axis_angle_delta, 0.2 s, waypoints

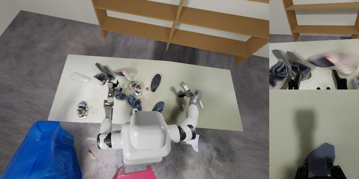R 414 -498 25, 31 14 -94, 42 -91 0, 41. L 578 235 196, 95 -14 -28, -16 -99 -4, 70. Camera -2 49 1435, 35 -2 -94, -9 -100 -2

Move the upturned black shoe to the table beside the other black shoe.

right position: 0.0 0.0 1.9; rotation: -0.50 -0.79 0.35 0.3; gripper: 4.2
